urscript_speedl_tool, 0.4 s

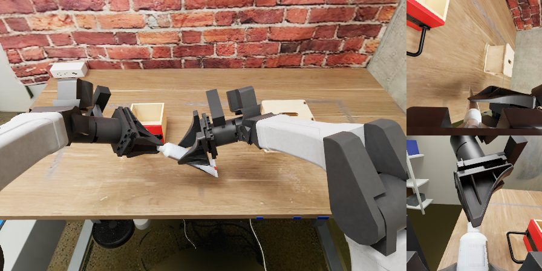R -56 477 395, -97 20 -13, -13 -2 99, 43. L -113 437 388, 69 55 47, 55 -82 15, 16. Camera 608, 0 72 70, 100 0 0

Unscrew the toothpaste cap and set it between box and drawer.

speedl(in_tool([0.005, 0.003, -0.005, 0.01, 0.03, -0.03]), a=5) # right
rq_move(255) # right
speedl(in_tool([-0.001, 0.002, -0.002, 0.49, 0.01, -1.20]), a=5) # left
rq_move(255) # left
